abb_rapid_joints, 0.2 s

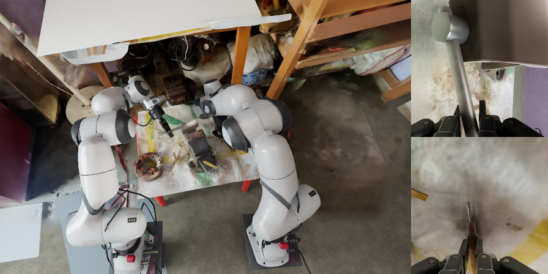R joints 27 35 -10 -107 2 112 -12, 476 -174 23, -44 -21 -87, 45 -89 -1, 12. L joints 3 54 -9 -79 -25 84 67, 509 123 62, -70 -47 -53, -52 -17 84, 19. Camera -181 -21 1212, 50 -3 -87, -8 -100 -1
T_ROB_R: MoveAbsJ [26.8,35.5,-10.3,-106.8,1.6,112.4,-12.0], vmax, fine, tool0;
T_ROB_R: g_MoveTo 12.4;
T_ROB_L: MoveAbsJ [3.4,53.8,-9.4,-78.6,-25.5,83.7,66.9], vmax, fine, tool0;
T_ROB_L: g_MoveTo 19.3;

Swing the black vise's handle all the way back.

T_ROB_R: MoveAbsJ [26.6,36.4,-10.2,-106.3,1.6,113.0,-12.7], vmax, fine, tool0;
T_ROB_R: g_MoveTo 0.0;
T_ROB_L: MoveAbsJ [2.2,61.5,-10.5,-68.2,-21.5,82.4,75.1], vmax, fine, tool0;
T_ROB_L: g_MoveTo 19.6;
